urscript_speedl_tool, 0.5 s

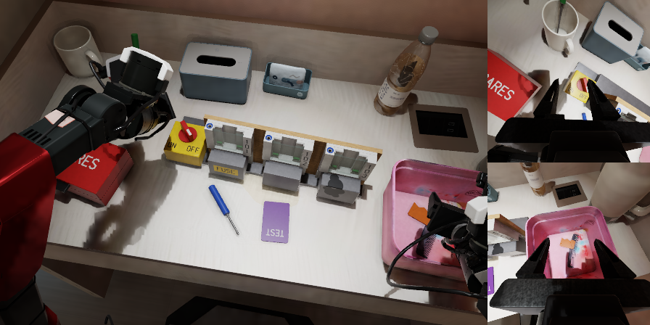R 359 550 236, 33 57 75, 92 0 -40, 77. L -175 549 434, -3 75 66, 95 -19 26, 47. Camera 692, 0 86 51, 100 0 0

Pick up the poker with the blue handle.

speedl(in_tool([0.000, 0.000, -0.001, 0.00, 0.00, 0.00]), a=5) # right
rq_move(59) # right
speedl(in_tool([-0.245, 0.070, -0.026, 0.16, -0.97, -0.52]), a=5) # left
rq_move(152) # left
